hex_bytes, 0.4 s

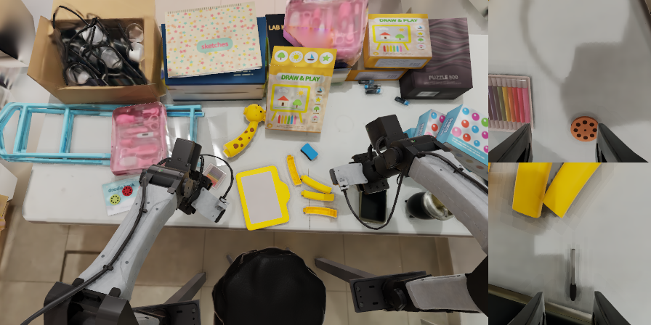R 310 731 142, -13 99 -5, -23 2 97, 33. L -124 727 101, 12 99 4, -53 10 -84, 45. Camera 789, 0 97 25, 100 0 0

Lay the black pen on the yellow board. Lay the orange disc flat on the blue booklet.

800800800800800800A6F77182C81773979E7AC89D
